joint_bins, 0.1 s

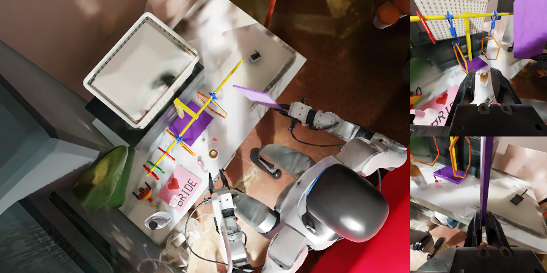R joints 30 -31 5 -18 14 -3 10, 213 -198 88, 88 25 -41, 34 -93 16, 5. L joints 21 63 -15 -39 -40 0 0, 234 101 168, 77 -59 -26, -60 -80 1, 24. Camera 246 141 1170, 8 -11 -99, -78 -63 0

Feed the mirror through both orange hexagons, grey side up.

129 125 127 126 118 129 125 0 128 128 128 128 128 128 128 74
